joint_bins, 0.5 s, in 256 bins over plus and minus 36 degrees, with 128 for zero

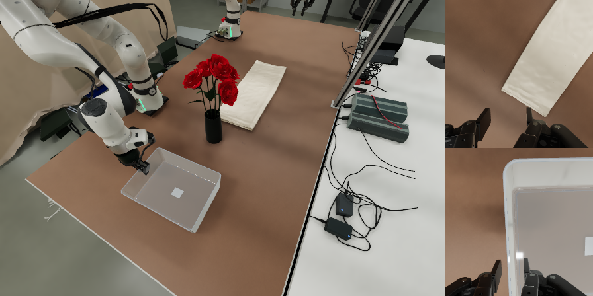R joints 59 -34 -115 -136 -51 145 -109, 316 -928 75, 7 0 -100, 100 5 7, 33. L joints -16 27 -20 -70 5 96 22, 588 178 372, -6 -4 -100, -80 -59 8, 50. Camera 821 -1088 779, -30 50 -81, 87 49 -2

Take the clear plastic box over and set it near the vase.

71 137 195 125 157 100 108 144 128 128 128 128 128 128 128 145
